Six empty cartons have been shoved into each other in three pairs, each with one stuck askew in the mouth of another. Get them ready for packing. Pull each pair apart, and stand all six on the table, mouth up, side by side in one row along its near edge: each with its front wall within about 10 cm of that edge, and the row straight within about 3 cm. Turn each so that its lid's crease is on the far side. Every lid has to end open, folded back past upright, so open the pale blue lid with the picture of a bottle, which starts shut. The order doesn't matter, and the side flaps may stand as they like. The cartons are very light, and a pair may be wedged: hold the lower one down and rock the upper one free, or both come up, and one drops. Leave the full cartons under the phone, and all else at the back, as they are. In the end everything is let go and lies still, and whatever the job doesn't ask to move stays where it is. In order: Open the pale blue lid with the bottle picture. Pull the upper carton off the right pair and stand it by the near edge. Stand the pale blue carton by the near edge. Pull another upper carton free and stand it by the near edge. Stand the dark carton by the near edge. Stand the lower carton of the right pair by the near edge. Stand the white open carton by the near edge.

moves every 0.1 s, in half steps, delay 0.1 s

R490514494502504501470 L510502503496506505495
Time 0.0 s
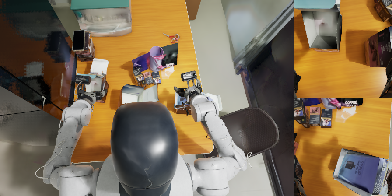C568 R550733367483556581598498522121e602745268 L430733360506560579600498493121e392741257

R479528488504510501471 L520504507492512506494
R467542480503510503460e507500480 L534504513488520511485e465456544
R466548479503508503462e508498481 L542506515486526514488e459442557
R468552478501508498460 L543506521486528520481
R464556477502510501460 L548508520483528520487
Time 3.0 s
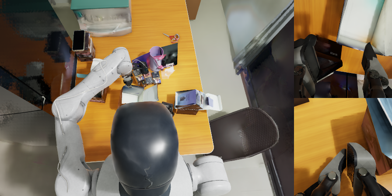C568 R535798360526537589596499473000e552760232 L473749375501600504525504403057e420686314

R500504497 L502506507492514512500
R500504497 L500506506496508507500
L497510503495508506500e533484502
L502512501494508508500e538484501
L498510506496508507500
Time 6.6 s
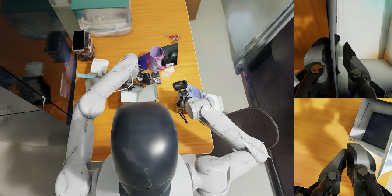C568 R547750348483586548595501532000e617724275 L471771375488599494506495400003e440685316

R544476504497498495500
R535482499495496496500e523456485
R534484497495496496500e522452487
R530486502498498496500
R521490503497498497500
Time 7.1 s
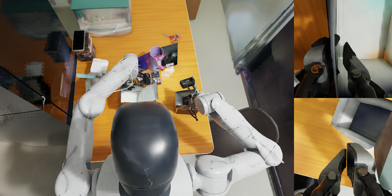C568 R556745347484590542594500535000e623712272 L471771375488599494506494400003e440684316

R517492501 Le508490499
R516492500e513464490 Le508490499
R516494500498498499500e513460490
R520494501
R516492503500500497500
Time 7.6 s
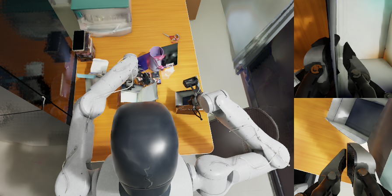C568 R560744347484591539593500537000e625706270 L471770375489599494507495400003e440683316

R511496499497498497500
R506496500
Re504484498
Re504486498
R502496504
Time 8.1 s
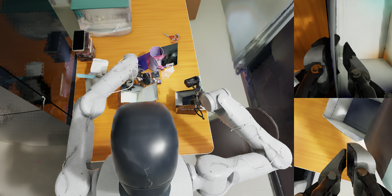C568 R562744347485592537593500537000e626704270 L471771375488599494507494400003e441683316

R500498503
hold
hold
hold
L492506501498500493498
L482512503497500485498
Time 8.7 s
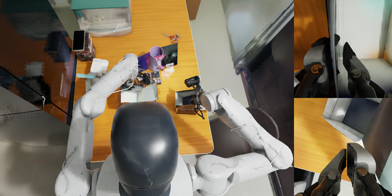C568 R562744347485592537593500537000e626703270 L471771375490599493506494400003e440683316

L469516505496498483498
L469516503496498483498
L482516503498498487498
L487512502499498492498
L503508500
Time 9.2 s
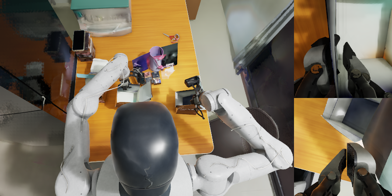C568 R562743347485592538593500537000e626703270 L466774376502600491505491401003e433684316

L506504500
L514504499
L520504498
L518504497e510518501
L514504499e506518500
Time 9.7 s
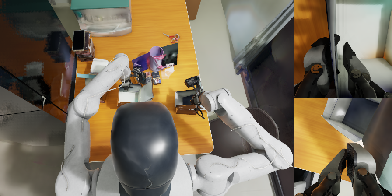C568 R562743347485592538593500537000e626703270 L469774376504600491505491401003e434685316

L507494498
L500486497
L500480500
L495480503
L496488502
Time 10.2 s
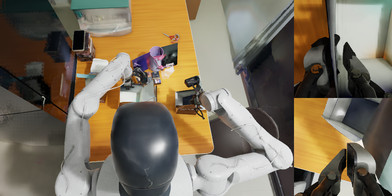C568 R562743347485592538593500537000e626703270 L471772376504600491505491401003e434685316

L497496500
hold
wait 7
L494472498498498499498
L492446494498496499498
L492442485504482498498
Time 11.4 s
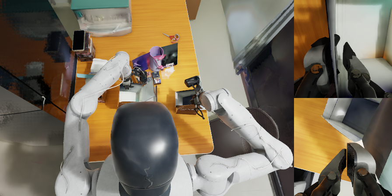C568 R562743347485592538593500537000e626703270 L470767375505599490506490401003e431683315

L494456466505470497498
L492466454502468494498
L493470452502466494498
L498480446502466494498
L505490439505468494498
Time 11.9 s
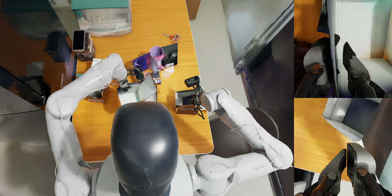C568 R562743347485592538593500537000e626703270 L468758366510599496536492407003e416671311

L509500431504470495498e440492472
L510508427502470494498e445504475
L512508449501482496498
L512512449500486497498
L517516443504478495498
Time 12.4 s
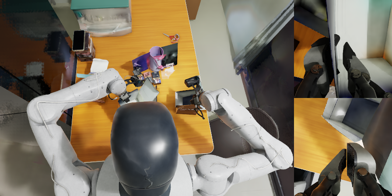C568 R562743347485592538593500537000e626703270 L471759351514599502559493419003e403669305

L515516439501480496498
L515520439501480496498
L518524439503476497498e477526491
L517526433500480497498e478532495
L523530436502478494498
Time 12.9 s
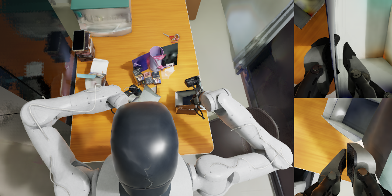C568 R562743347485592538593500537000e626703270 L475763337515598508575494434003e397672302

L523532436502474494498
L518526447501482496498
L519530453501478496498
L523536448502468494498
L526544441501468493498
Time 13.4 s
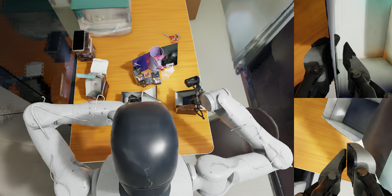C568 R562743347485592538593500537000e626703270 L479771324516597516589493454003e396679303

L528544448501468493498
L524546460503468497498
L516546472506466500498e567488536
L516552472506464500498e555528528
L517550470504466498498
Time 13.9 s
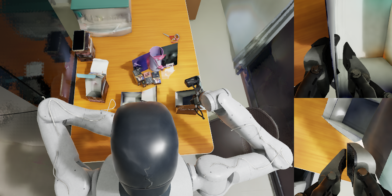C568 R562743347485592538593500537000e626703270 L486780316517596523597488480003e404682308

L511534475501480498498
L514528480500486497498e529516512
L516526487503484497498e541502517
L506522492502490501498
L507520495
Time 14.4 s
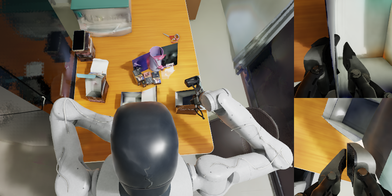C568 R562743347485592538593500537000e626703270 L489789311513595529599486502003e413691312

L507520498500496500498e535486511
L505520497e541476514
L502514504504500501498
L500508503
L500508500e528478508
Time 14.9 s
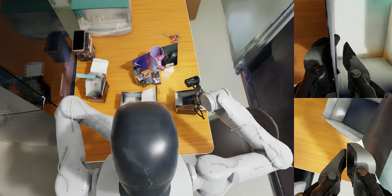C568 R562743347485592538593500537000e626703270 L490792310512595529599486505003e419689314

L500512500e535474509
L499514504
L500512503
L502506501500500500532
L501504498500500500532e512494502
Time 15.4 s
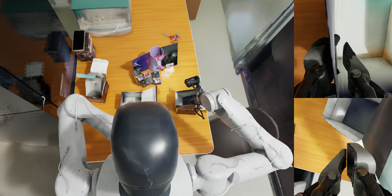C568 R562743347485592538593500537000e626703270 L491795310512595529599486506007e423686315

L500502500500500500523e512492502
L499502502502500501506
hold
hold
hold
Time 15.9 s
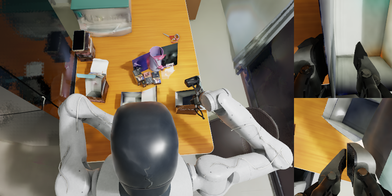C568 R562743347485592538593500537000e626704270 L491795310512595530599486506034e424685315

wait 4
R475500502501498498500 L497470500
R449500504500496497500 L493440499
R449502501495488496514 L488426508
R469502503495482493506e489484538 L481428513
R485500505495482490500 L478430513e476418479
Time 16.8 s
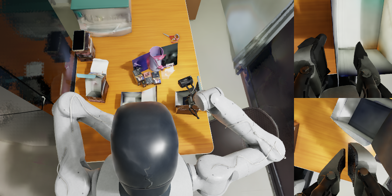C568 R555744347486593535590497542005e623706277 L488785310511595529599486506034e420677313

R492500506495482490500 L464448524504502498505e472424474
R493502505495482490506 L447468541509502502505
R495502503493482489507 L437480543506498502500
R496500505495488493505 L460486526
R498500506498490493509 L458490528504500501505e477468478
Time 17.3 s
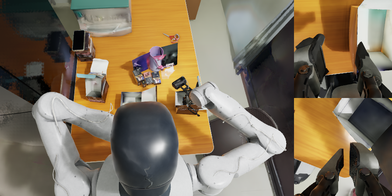C568 R553746347489595528582493557008e621700283 L478775318512594533599486505038e411663307

R497504503495484490508 L449492535507502501505e474464472
R496504502493482489505 L436490545509500502500
R499500504496490492500 L457492526
R497502503496488492509 L457494526504498501505
R497504503495482490509 L449494535506500500505
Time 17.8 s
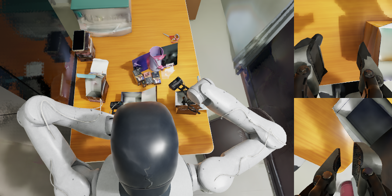C568 R552747348493597523574490567018e619695287 L467773326511592537599487503044e404657301

R497506503493482489506 L438494542507500501500
R499502504495490493500 L456494531506498502500
R499504504496488492513 L455498528507498501505
R499508504495484490513e487474518 L446498536510502501505
R497512503493482489507 L432500540512500502500
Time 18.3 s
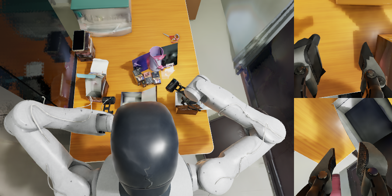C568 R552748348497598518564488576030e617690291 L456772333512590542599486501049e398655295

R500504506496488492500 L457498526509498502500
R500506503496488492513 L455500525509498502505
R500510503495484490513e484472515 L448500537514502502505e467512477
R500512503493482489508e482468519 L435502542516500503500e462516473
R503506505496490492500 L458502525510500501500
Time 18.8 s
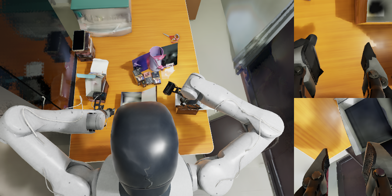C568 R552751348504599512550488586049e614685295 L441772344511584553599489498056e391655289

R502504504496490492506 L458502525512500502500
R500508503493484489506 L448498537517502501500
R500510503493482489500e477468517 L435500542519502503500
R500506503495488493500e482462511 L454500526513500503500
R506500505498488490500 L455500528512500502500
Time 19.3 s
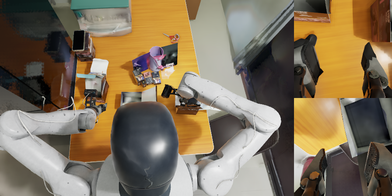C568 R552754348510599508537489592055e609680299 L429772352511576564599491494056e386657286

R505504504496484489500 L450500537517502501500
R502508501493482489500 L435502542520500504500e473528482
R500506503495490493500e477464512 L456504523512500502500e478524486
R502508501495490490500e474458512 L457504526512500502500
R509502505496484486500 L452500538517502501500
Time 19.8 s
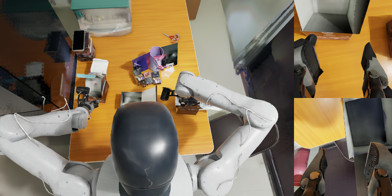C568 R552755348516599505525491596055e605675302 L418771361511567574599494491056e382661283

R505506504495482488500 L441504539516500503500
R503506503496488492500e477470509 L457506526512500502500
R502510501497490495500e474464506 L468506522509502502500e488524495
R507506504498490493500 L472508521509502502500e490524497
R506508502498492493500 L473506522507500501500
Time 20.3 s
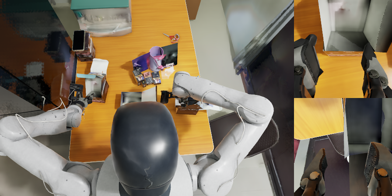C568 R553757348523597503512494599055e599668304 L407771370511557581599497489056e380666283

R503508503498494496500 L480506517506500500500
R503508503498496496500e473466504 L486502517506500500500
R503506503498496496500e468458504 L490504512504500501500
R506498505500496494500 L491502511
R503500503500496497500 L494502508503502500500
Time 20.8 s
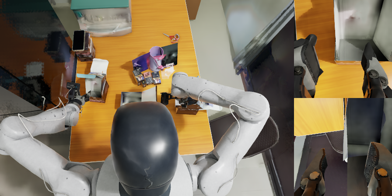C568 R554759348526597503507495600055e595663306 L403772374511553584599498489056e380669284

R502502501e479476500 L494502508
R502504501500498497500e473472501 L491504508504500501500
R505500504500496494500 L494502508
L499504502
L502500501
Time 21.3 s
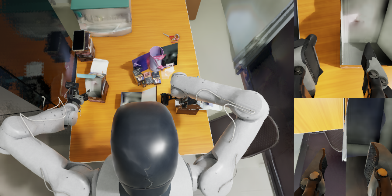C568 R554760348528596503504496600055e591660306 L401772376511551585599498489056e380671285

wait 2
R509528502 L504512520
R514554502 L507522538
R521570497498502499492 L508528543500500500491
R521570497498502499492 L506530542498500499491
R518556497497502500495 L506526534497500500494
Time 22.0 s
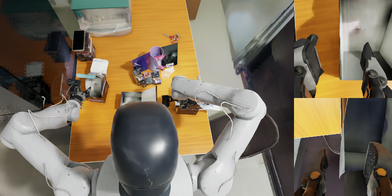C568 R557770350528596503504495600051e591664308 L402776384511550586599498488051e383675290

R515546497497500500489 L504522529499500502490
R514540499500500500490 L503518524500500500491e507526511
R511538496500502500494 L502518520500500500494e504524508
R507522498 L501510511
R504508498498500499481 L500506503498500499481
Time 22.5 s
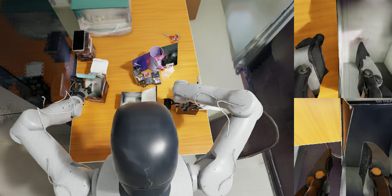C568 R560780349528596503504496600038e591670310 L403780390511551586599498488039e386681295

R502500501500500500482 L500500500498500499482
R500500500500500500469 L498500499500500500469
R501500498500500500478 L498500499500500500478
R501500498500500500491 L498500499500500500491
hold
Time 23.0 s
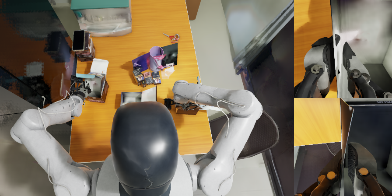C568 R561781349528596502504496600002e591670310 L403780391512551585599498488003e386681295

hold
hold
R500488500 L498490499
R500476500 L498478499
R499470502 L499470502
R497468503 L500468503
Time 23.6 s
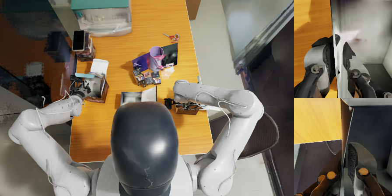C568 R561778349528596502505496600002e592669310 L403778390512551585599498487003e386679294

R499480502 L499480502
R499492502 L499492502
hold
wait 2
R499470502 L500478500
R499442502 L500454500
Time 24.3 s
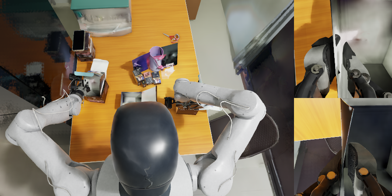C568 R561774349528596502505497600002e593666308 L403774390512551585599498487003e385676292

R496422502500492503498 L500428503
R497418497498484506498 L500418500
R496442492495476509498 L511424483494498498499
R495468488494468510498 L522434468490498497499e471462441
R496490489495480506498 L518458479495500496499e478484458
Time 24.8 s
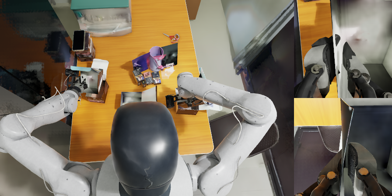C568 R560758347524597502490500599002e597660302 L404759387511555583599497488003e381666284

R496494492495484506498 L523476473492500494499
R496492489494476508498 L534488450484500494499
R495492490496480507498 L531486458488500495499
R495494490495480509498 L531496458490500497499
R495496488492474509498 L533510446486498498499e485502474
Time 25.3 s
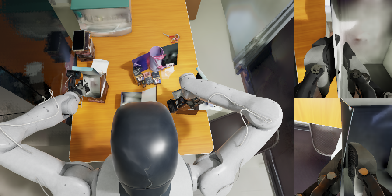C568 R559756344518598501470504595002e602660298 L411754377513562577599493489002e377661275

R496498489494480508498 L533510452487498497499e485506477
R495500488494480508498 L535508456490498497499
R495500485494474508498e459426486 L536514449488498498499
R496498486495478506498 L533516452488500498499
R509492487494474500498e428400483 L533516452488498498499
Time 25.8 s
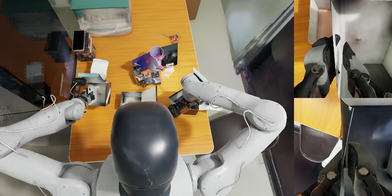C568 R557757341509600498450506587002e603658295 L419758364512571569599490492002e375661271

R510494485493474502498e446434486 L534518448486496498499
R506498487495478503498 L535518453488498498499e492512494
R500502484495478503498 L533516455490500499499e493516496
R494506476492476506498e497492495 L538524446488498498499
R495506478493480505498 L533520452488498498499
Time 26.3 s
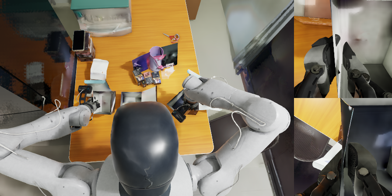C568 R557756337505600494432508572002e594646293 L426763351511578562599490496002e375663271

R495510478495478506498 L535522453487500500499
R491514471492474509498 L536524449487498500499
R489516470492480509498e487488500 L535522453490500499499e501512514
R487522466494478508498e472478502 L533524452489498501499
R495526459492472504498 L537526447486496501499
